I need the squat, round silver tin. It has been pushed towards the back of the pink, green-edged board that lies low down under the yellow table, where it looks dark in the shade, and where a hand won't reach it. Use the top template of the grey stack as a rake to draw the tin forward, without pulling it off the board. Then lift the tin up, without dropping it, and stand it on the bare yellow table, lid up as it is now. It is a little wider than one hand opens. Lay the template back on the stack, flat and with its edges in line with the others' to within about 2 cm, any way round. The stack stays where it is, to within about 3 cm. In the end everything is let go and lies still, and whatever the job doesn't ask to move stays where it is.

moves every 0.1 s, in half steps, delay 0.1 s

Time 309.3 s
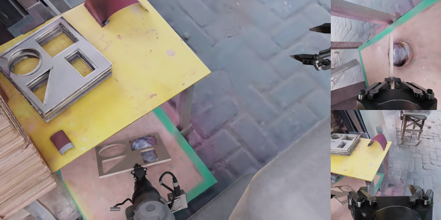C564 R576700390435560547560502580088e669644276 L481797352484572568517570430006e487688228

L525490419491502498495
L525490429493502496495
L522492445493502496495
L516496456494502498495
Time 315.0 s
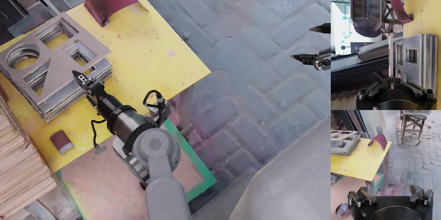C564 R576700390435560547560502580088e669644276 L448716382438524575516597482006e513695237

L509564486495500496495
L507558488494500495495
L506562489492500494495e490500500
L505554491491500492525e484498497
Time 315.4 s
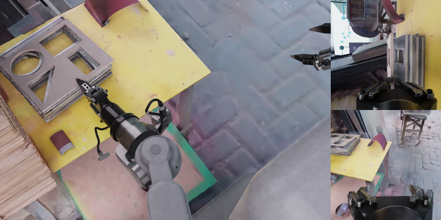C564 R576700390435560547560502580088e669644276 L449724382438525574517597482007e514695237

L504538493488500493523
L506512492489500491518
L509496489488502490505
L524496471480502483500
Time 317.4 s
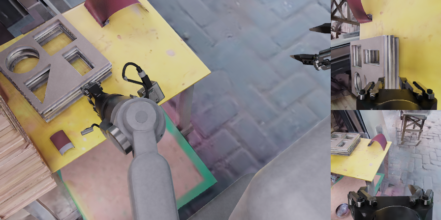C564 R576700390435560547560502580088e669644276 L452732378454568557545574449030e504695245

L502506494
L502506494
L502506494
L502506494
L502506494
L502506494
L501506496
hold
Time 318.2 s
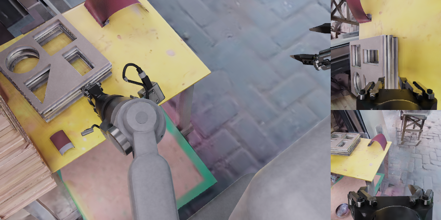C564 R576700390435560547560502580088e669644276 L452733377454568557545573449030e504695244

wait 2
L521502478502500494500
L540502458506502487500
L564502429512504476505
L578498412516504472505
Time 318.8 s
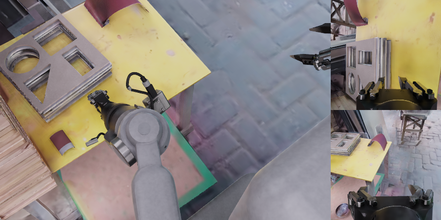C564 R576700390435560547560502580088e669644276 L459734371460570560550571450030e507694237

L583504403515502469507
L582508407515502469505
L569532417513498469512
L560554428512492466510
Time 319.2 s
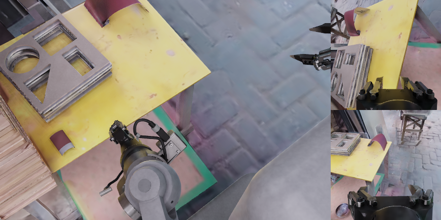C564 R576700390435560547560502580088e669644276 L476735354477569569564564457039e518689215

L546586445509486464522e525470448
L538612457506484461518e507482472
L532626464504484464527
L530632467503482461519
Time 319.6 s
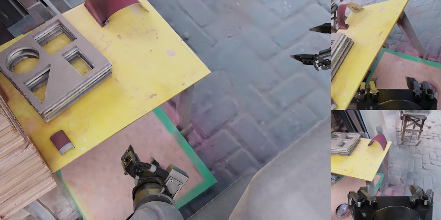C564 R576700390435560547560502580088e669644276 L486752345489567573582547469064e524683205

L526634475501482464520e492510516
L515636476498482467512e469516521
L511632486495486472507
L505634491492486475500
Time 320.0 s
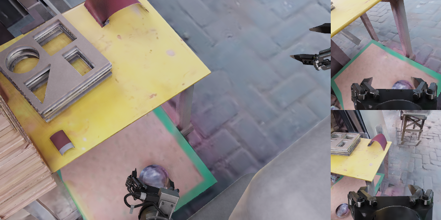C564 R576700390435560547560502580088e669644276 L492782339499569572596522481087e524686211

L500630500492484475500e463532563
L495634496491484477500e448530569
L498620496491490482500
L500604497491490482500
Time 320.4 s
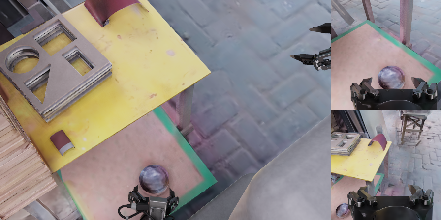C564 R576700390435560547560502580088e669644276 L492805339502572570599507490087e519691221

L502572501495492488500
L497550500496494492500e464508538
L497524503498496496500e468504517
L497508500
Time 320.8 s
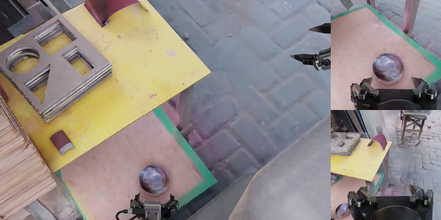C564 R576700390435560547560502580088e669644276 L493818338505574567600498495087e514694231

L499500504
L497500503
L496498505
L496498505
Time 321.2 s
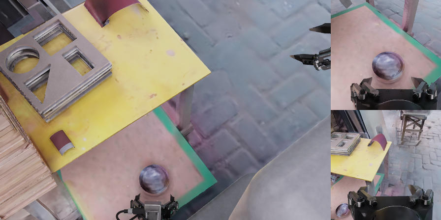C564 R576700390435560547560502580088e669644276 L493819338505574567600498494087e513694232

L496498505
L496498505
L496498505
L496498505
L497498503
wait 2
L494522513501498498500
L490546528
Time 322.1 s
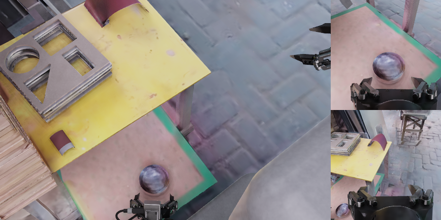C564 R576700390435560547560502580088e669644276 L492820339505574567600498495087e512695234

L495552537
L501548540
L503532537e473500576
L504518532e477498556
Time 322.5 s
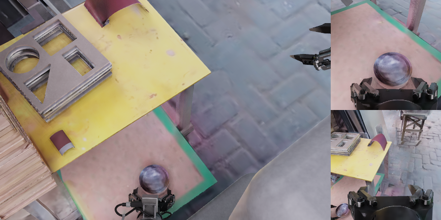C564 R576700390435560547560502580088e669644276 L491828346504573568600498496087e509696249

L505508522500502500460
L506502515500500500460
L505500504500500500460
L506498502500500500460
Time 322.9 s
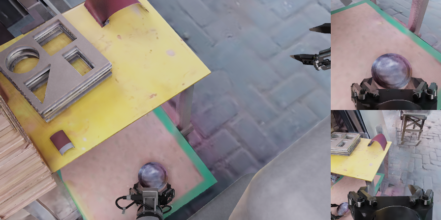C564 R576700390435560547560502580088e669644276 L491830350504573568600498496086e506696254

L506476499500500500460
L504456498e489500426
L503438497e482494415
L508430499
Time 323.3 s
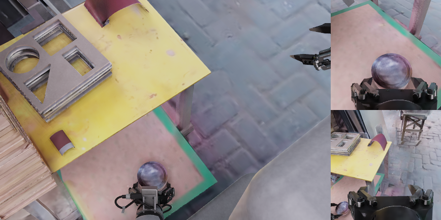C564 R576700390435560547560502580088e669644276 L490823349503574567600498497086e505695246

L512452505
L508480506
L502496501
L501500498
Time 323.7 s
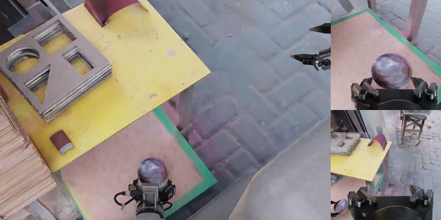C564 R576700390435560547560502580088e669644276 L491817349504573568600498496086e504695238

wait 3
L508470499501502498490
L516440500501506498490
L523404503503510500490
L529382506506512499490
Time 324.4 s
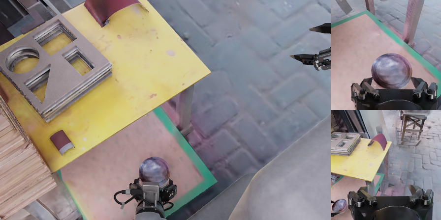C564 R576700390435560547560502580088e669644276 L493808348507574567600498493086e503693229

L535370508508512499490e473472426
L535372505506512499490e471472435
L535372508506514499490
L535370511508514499490
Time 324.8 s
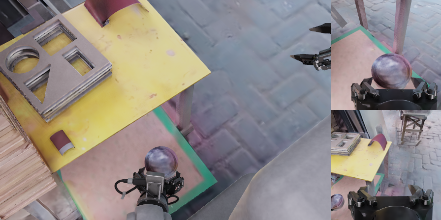C564 R576700390435560547560502580088e669644276 L498786348512573568599498485086e499688218

L533372514508512499490
L530374517507510498490
L528372526508510499490
L527372530508510499490
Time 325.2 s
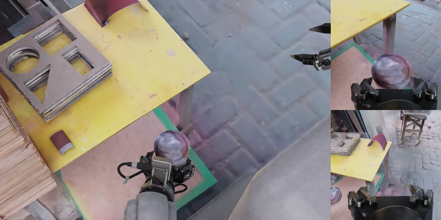C564 R576700390435560547560502580088e669644276 L505759351519570569597498476086e495684211

L526376532510508498490
L521378538511508499490
L505404553507508501490
L490426569504508501490
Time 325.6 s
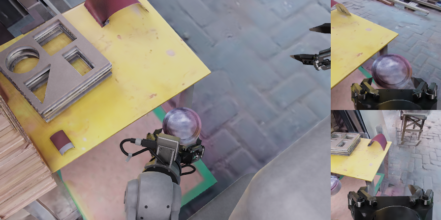C564 R576700390435560547560502580088e669644276 L510740356523567571596497471086e489683213

L472456594503508500490
L453482604499508504490
L439504608498508509490
L444510609498508506490
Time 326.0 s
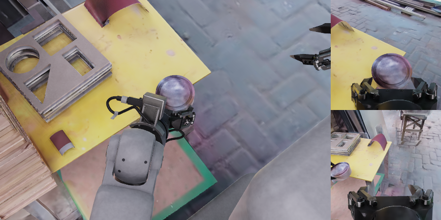C564 R576700390435560547560502580088e669644276 L504732374527566570594497467086e471681231

L456516594496504502490
L459516581497502503490e469482588
L477530553495502503490e472480565
L482538534493500505490
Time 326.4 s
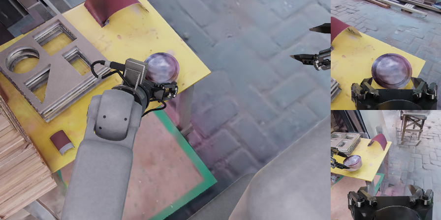C564 R576700390435560547560502580088e669644276 L496736391528569567593497464086e464679250

L496530517
L499516507
L500506503e486488507
Le486488507
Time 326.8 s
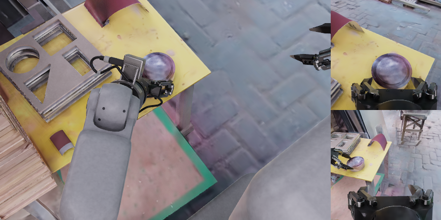C564 R576700390435560547560502580088e669644276 L495741394528570566593497464086e463678255

L497502500
L496502499
L496502499
L496502499
L496502499
L496502499
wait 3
L496502499499502502514
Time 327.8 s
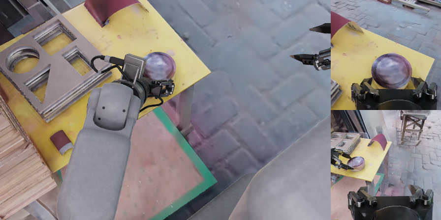C564 R576700390435560547560502580088e669644276 L495741394528570566593497464086e461677256

L494504498
L490500487
L492492478e474480478
L494464456511496496500e471476437
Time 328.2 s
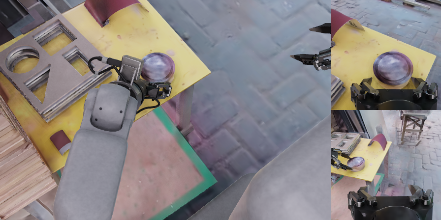C564 R576700390435560547560502580088e669644276 L493742392527571565593498463087e460675253

L494440441522494495500
L512436429522492492500
L523436431519492492500
L522458461511496493500
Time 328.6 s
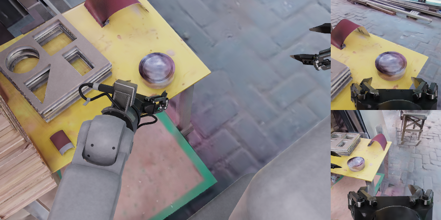C564 R576700390435560547560502580088e669644276 L492730379525560576595500469087e456671237

L511484486e494490485
L503492503e493494502
L503494503
L506494502
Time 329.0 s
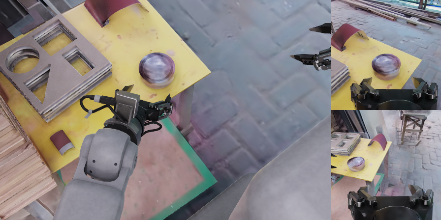C564 R576700390435560547560502580088e669644276 L493728377525559577595498470087e456669231

L506496502
L506496502
L503496503
L503494503
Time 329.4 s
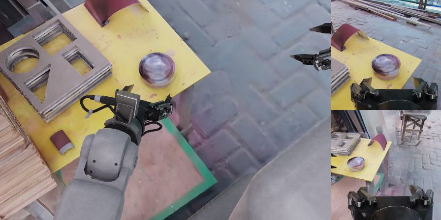C564 R576700390435560547560502580088e669644276 L493728377525559577595498470087e456669232

L505494504
L503496503
L503496503
L504494501
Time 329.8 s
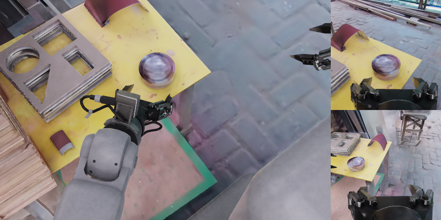C564 R576700390435560547560502580088e669644276 L493728377525559577595498470087e456669232

L504496501
L503496503
L503496503
L506496502
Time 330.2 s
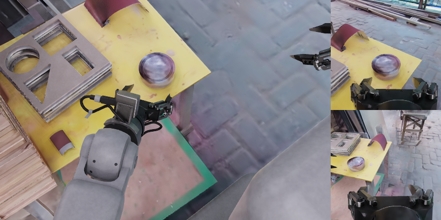C564 R576700390435560547560502580088e669644276 L493728377525559577595498470087e456669231

L506496502
L503496503
L503496503
L506496502
L506496502
L504496501
L503496503
L503496503
L506496502
L505496504
L504496501
L504496501
L506496502
L503496503
L503496503
L506494502
L506496502
L503496503
done
